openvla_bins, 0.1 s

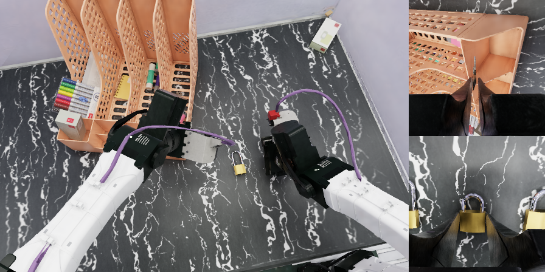R 188 61 755, -11 -23 97, 98 -20 7, 37. L -99 -10 688, 17 -11 98, -16 98 13, 6. Camera 753, -1 -34 -94

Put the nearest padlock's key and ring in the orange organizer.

128 128 128 128 128 128 0 128 131 135 128 128 128 0
